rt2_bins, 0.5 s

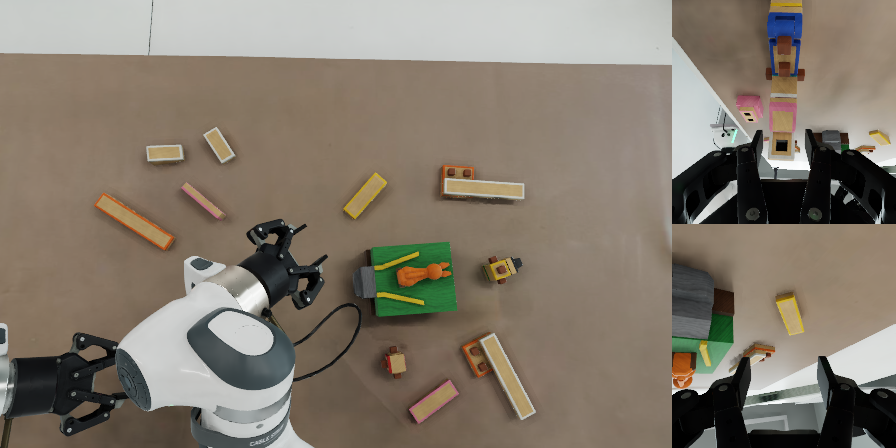R 523 27 159, 47 -49 -74, 82 56 14, 57. L 313 302 148, -6 -71 -70, 100 -3 -5, 47. Camera 452 1 864, 15 -2 -99, 0 -100 2

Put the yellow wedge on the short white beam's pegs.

0 157 96 90 99 120 142 90 128 128 128 128 129 128 116
